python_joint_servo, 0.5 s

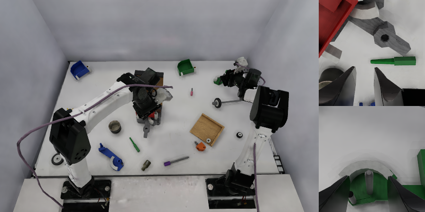R joints -18 129 76 34 -38 -12, 575 -385 68, 90 36 -25, 37 -93 0, 39. L joints -41 106 95 -65 5 21, 282 63 140, 13 -23 -97, -88 -47 -1, 20. Camera -109 9 852, 53 -2 -85, -2 -100 1
right.servo_j([-0.309, 2.248, 1.327, 0.593, -0.666, -0.204])
right.gripper.move(0.039)
left.servo_j([-0.715, 1.853, 1.655, -1.131, 0.089, 0.366])
left.gripper.move(0.020)

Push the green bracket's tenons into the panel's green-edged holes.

right.servo_j([-0.293, 2.285, 1.379, 0.554, -0.654, -0.191])
right.gripper.move(0.038)
